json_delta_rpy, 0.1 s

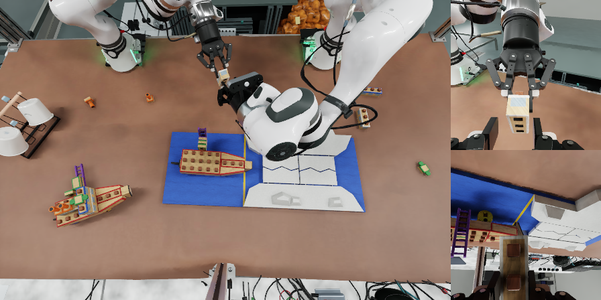R 292 2 272, 75 30 -59, -36 93 1, 31. L 371 32 323, -85 -33 -41, -36 93 0, 41. Camera 826 30 936, -33 -2 -94, 0 100 -2

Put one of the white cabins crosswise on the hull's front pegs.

{"right": {"grip": 0.00}, "left": {"position": {"x": 0.0, "y": 0.4, "z": -0.3}}}
